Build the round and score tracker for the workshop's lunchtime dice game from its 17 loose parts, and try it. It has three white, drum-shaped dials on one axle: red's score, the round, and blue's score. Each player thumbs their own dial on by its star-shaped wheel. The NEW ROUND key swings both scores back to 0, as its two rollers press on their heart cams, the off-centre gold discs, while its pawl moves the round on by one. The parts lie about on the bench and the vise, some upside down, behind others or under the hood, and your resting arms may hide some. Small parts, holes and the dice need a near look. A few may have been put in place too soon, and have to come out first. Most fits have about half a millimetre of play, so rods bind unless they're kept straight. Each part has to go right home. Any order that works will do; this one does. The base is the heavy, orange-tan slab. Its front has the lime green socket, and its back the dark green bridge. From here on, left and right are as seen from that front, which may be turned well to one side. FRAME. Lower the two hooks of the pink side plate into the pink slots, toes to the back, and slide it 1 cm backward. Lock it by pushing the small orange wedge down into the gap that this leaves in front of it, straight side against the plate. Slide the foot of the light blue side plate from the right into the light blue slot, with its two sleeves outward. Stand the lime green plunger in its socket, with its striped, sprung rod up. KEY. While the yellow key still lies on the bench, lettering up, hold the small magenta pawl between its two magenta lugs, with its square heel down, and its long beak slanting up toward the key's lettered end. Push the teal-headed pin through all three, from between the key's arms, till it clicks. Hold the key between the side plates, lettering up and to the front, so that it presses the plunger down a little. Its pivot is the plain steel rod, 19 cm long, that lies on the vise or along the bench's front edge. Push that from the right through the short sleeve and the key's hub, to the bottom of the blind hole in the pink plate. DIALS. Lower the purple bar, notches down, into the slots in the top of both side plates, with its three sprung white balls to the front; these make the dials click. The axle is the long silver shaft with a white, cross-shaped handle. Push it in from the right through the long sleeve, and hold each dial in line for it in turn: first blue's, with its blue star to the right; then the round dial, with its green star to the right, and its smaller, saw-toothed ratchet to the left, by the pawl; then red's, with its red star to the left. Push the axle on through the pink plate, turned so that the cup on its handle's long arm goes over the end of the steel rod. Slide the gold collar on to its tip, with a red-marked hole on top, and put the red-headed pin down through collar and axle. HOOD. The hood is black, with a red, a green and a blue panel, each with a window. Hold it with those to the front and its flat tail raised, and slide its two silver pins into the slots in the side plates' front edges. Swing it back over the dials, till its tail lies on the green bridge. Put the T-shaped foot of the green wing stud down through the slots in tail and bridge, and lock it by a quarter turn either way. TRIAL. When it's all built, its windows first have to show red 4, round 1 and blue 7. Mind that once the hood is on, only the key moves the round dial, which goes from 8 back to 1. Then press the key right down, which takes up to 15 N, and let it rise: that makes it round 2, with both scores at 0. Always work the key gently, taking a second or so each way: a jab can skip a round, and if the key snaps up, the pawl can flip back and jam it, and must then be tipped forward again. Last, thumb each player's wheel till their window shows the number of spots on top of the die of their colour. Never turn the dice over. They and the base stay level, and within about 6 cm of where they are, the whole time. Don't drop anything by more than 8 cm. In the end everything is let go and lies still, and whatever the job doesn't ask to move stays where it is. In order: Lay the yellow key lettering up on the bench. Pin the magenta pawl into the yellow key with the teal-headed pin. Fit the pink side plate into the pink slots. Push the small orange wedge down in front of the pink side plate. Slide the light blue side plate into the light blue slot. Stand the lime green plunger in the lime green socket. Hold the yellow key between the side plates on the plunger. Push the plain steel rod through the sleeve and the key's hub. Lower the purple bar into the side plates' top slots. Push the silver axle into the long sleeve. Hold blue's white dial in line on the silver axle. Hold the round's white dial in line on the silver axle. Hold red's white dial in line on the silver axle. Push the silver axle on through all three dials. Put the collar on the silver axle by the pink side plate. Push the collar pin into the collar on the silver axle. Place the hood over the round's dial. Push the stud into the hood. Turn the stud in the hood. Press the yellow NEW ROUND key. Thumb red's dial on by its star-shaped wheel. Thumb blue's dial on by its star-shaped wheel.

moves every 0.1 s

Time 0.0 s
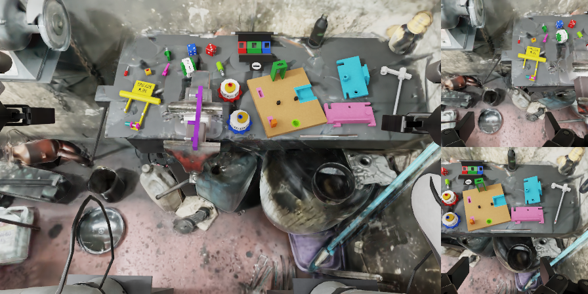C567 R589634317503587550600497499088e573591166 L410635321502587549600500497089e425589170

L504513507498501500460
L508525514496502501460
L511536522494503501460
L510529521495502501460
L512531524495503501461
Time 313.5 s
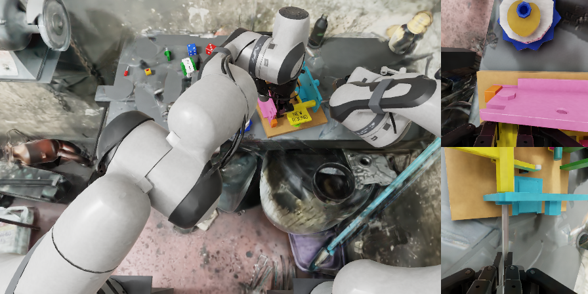C567 R598719383488586550477448582009e605585276 L547723370506598483475518595021e476622289

R499502500 L501501491
L501501491
L501501491
L501501491
L501501491
L501501491
L501501491
L501501491
L501501491
L501501491
L501501491
L501501491
L501501491
L501501491
R498501499 L501501491
R495501498 L501501491
R493501498 L501501491
R491501497 L501501491
R488501496 L501501491
R487501496 L501501491
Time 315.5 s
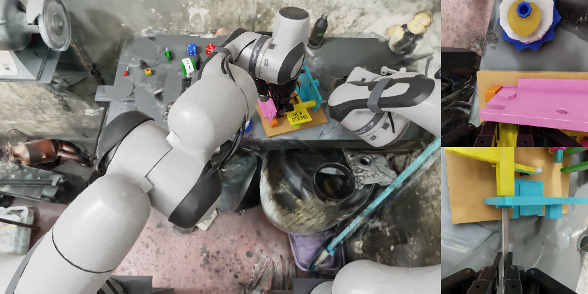C567 R596719383487586550478449583009e605585276 L547723370506598483475518595021e476622289

R486500495 L501501491
R486500495 L501501491
R487499495 L501501491
R487499495 L501501491
R487498494 L501501491
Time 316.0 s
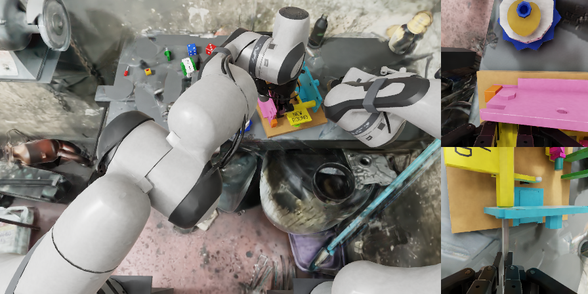C567 R594720382487586549477449583009e603585277 L547723370506598483475518595021e476622289

R487498494 L501501491
R484498493 L501501491
R482498492 L501501491
R484497492 L501501491
R483497492 L501501491
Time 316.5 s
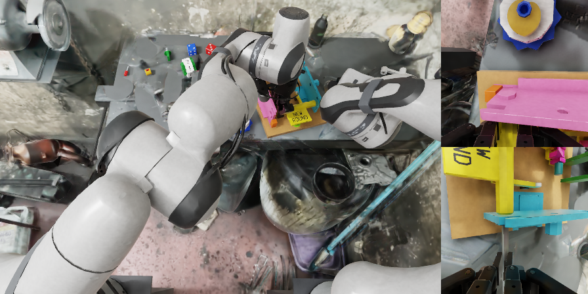C567 R592720382487586550477449583009e602585277 L547723370506598483475518595021e476622289

R481497491 L501501491
R481497491 L501501492
R479497491 L501501492
R478498490 L501501492
R478498490 L501501492
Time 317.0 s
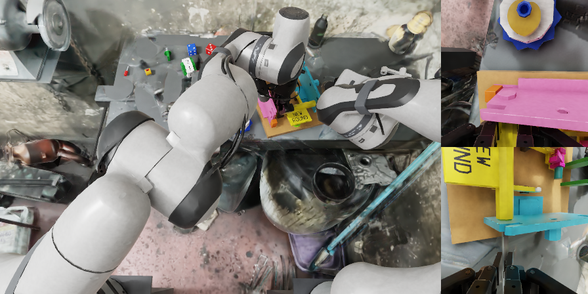C567 R590720382488586550477449583009e601584277 L547723370506598483475518595021e476622289

R480498491 L501501492
R482498492 L501501492
R484498492 L501500492
R485498493 L501500492
R485498493 L501501492
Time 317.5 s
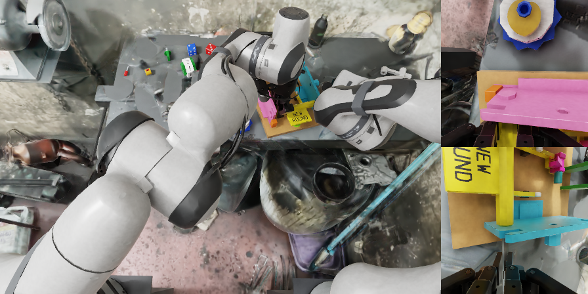C567 R588720381488586550477449583009e600584278 L547723370506598483475518595021e476622289

R487498493 L501500492
R490498494 L501500492
R493498495 L501500492
R497498497 L501500492
R501498498 L500500492
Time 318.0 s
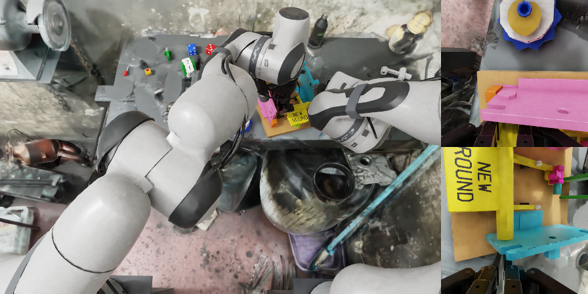C567 R584720380487586550477449583009e598583277 L548723370506598483475518595021e476622288

R504498500 L500500492
R504498500 L500500492
R504498500 L500500492
R504498500501500500517 L501499492
R504498500501500500517 L501497491
R518499504500500500517 L501497492
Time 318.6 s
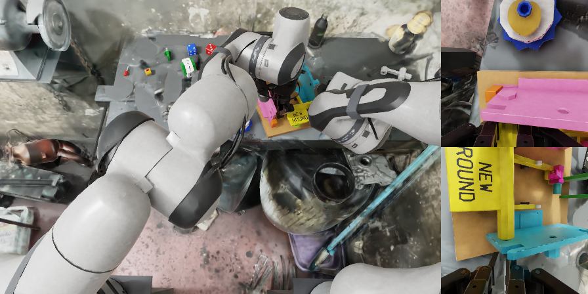C567 R585719379488586550478448583022e599583277 L548723370506598483475518595021e476622288

R530501510500499500508 L501497492
R536503515 L500497492
R535505517 L500497492
R528507519500497501500 L500497492
R516508518500496501500 L500497492
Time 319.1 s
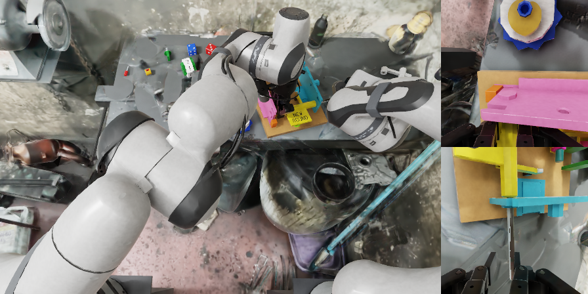C567 R599717380490585551479448583026e603583274 L548723370506598483475518595021e476622288

R510510518500496502500 L500497492
R507511517499496502500 L500497492
R508511517499496502500 L500497492
R508511516499496502500 L500497493
R509512516499496502500 L500497493
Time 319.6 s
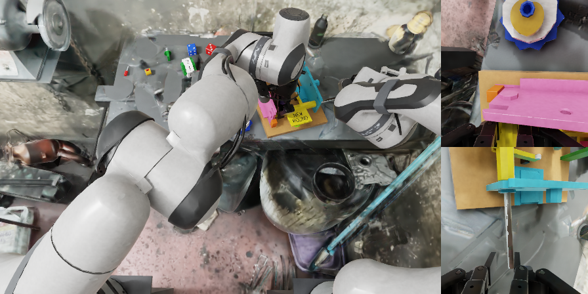C567 R602717382490586551480448583026e605584274 L548723369506598483474518595021e476622288

R509512515500496502500 L500497493
R509512515500496501500 L500497493
R508512514500496501500 L500497493
R504512514499496502500 L500497493
R501512513499496502500 L500497494
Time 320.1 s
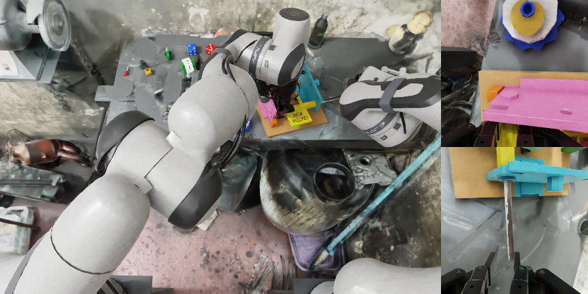C567 R606718383490585551480448583026e607585274 L548723369506598483474518595021e476622288

R500511512499496502500 L500497494
R500511512499496501500 L500497494
R499511511499496501500 L500497494
R499511511500496501500 L500497494
R500510510500497501500 L500497494
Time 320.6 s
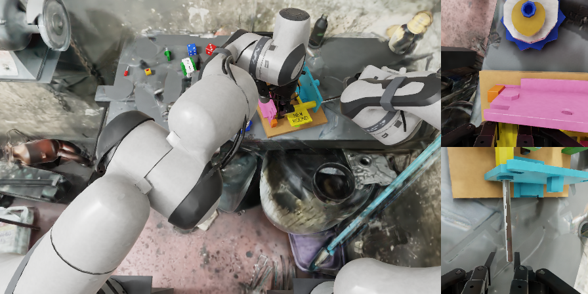C567 R605719384488586550478448583026e608586275 L548723369506598483474518595021e476621288

R501508508 L500498494
R502505505 L500498495
R502501502 L500498495
L500498495
R500498498 L500498495
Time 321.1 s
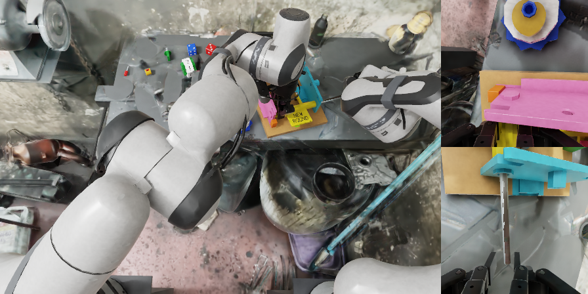C567 R606721386487585550478448582026e610588277 L548723369506598483474518595021e476621288

R500498498 L500498495
R499498497 L500498495
R499498497 L500498495
R499498497 L500498495
R499498497 L500498495
R499498497 L500498495
R499498497 L500498495
R499498497 L500498495
R499498498 L500498495
R500498498 L500498495
L500498495
L500498495
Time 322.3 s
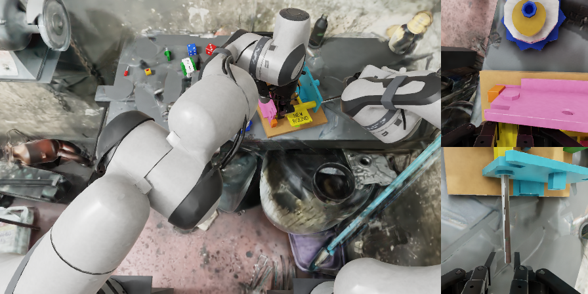C567 R606720386487585550477448582026e610588276 L548723369506598483474518595021e476621288

L500498495
R500501500500500500474 L500498495
R500501501500500500474 L500498495
R500501501500500500477 L500498495
R500501501500500500487 L500498495
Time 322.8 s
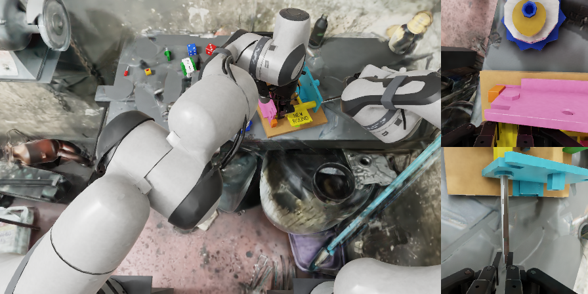C567 R606720386487585550477448582010e610587276 L548723369506598483474518595021e476621288

R500502500500500501490 L500498495
R500502500500500501490 L500498495
R500502500500500501490 L500498495
R500502500 L500498495
R500502500 L500498495
R500502500 L500498495
R500502500 L500498495
R500502500 L500498495
R500502500 L500498495
L500498495
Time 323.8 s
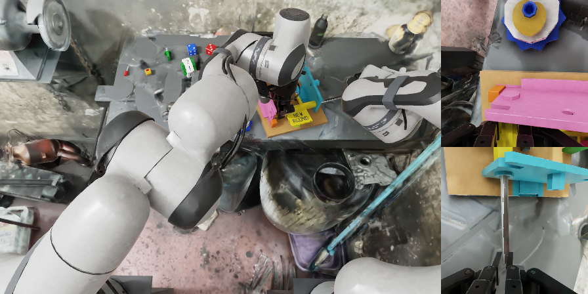C567 R606720386487585550477448582010e610587276 L548723369506598483474518595021e476621288

L500498495
L500498495
L500498495
L500498495
L500498495
L500498495
L500498495
L500498495
L500498495
R497502500 L499497497
R494502499 L499496498
R493502498 L499496499
R490502497 L499496499
R487502497 L499496499
R486502496 L499496499
R483502495 L499496499
R480502495 L499496499
R479502494 L499496499
R476502493 L499496499
R474501492 L500496499
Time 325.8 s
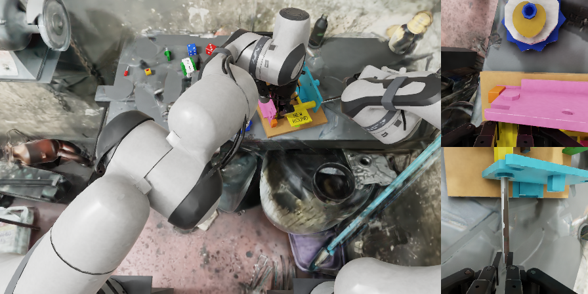C567 R605720386487585551477447582010e610588276 L547723369506598482474519595021e476621288

R473501492 L500496499
R471501492 L500496499
R470501491 L500497500
R472500492
R472499491
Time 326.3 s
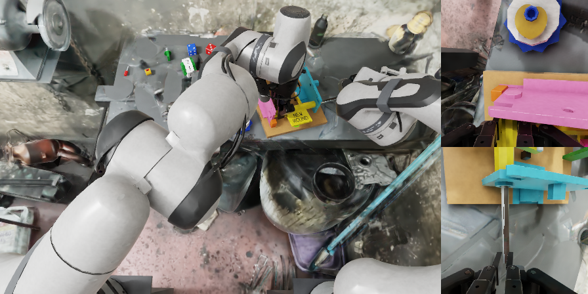C567 R602721385487585551476447582010e609588276 L547722368505598481474520594021e476621288

R471499491
R470499491
R468499490
R465499489
R500500500500500500490 L500500500
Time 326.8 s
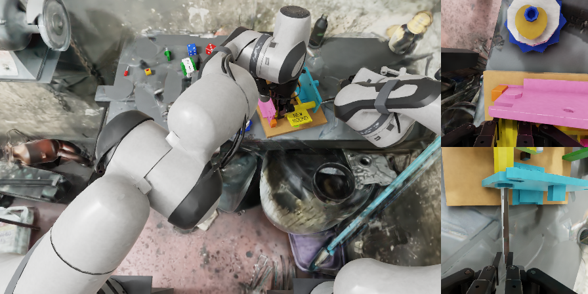C567 R602721385488585552477447581010e609588277 L547722368505598481474520594021e476621288

R500500500
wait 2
R500500501 L500501502
R500501501 L499503505
L499503505
L499503504
R497501500 L499503504
R494501500 L499503504
R492501499 L499503504
R489501498 L499503504
R486501498 L499503504
R485501497 L499503504
R482501496 L499503504
R479501495 L499503504
R478501495 L500503504
R475501494 L500503504
R472501493 L500503504
R470501493 L500503504
R500500500 L500500500
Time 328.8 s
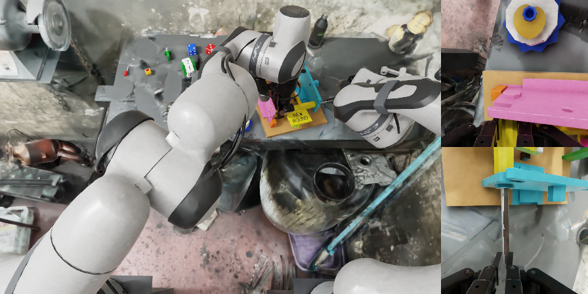C567 R602721385488584552477446581010e609588277 L547722369506598481475520595021e476621288

R500500500500500500490
hold
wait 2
R496500499497500499490 L500501501
R493501499495500498490 L500501502
R490501498493500498490 L499502502
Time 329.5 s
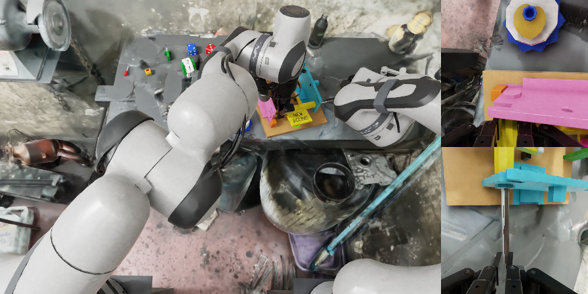C567 R602721385488585551476448582010e607587277 L547722369506598481475520595021e476621288

R487502497491500497490 L499503503
R486502497491501498490 L499503503
R486502496488501497490 L499503503
R486502496484501497490 L499503503
R486502496493501500490 L499503503
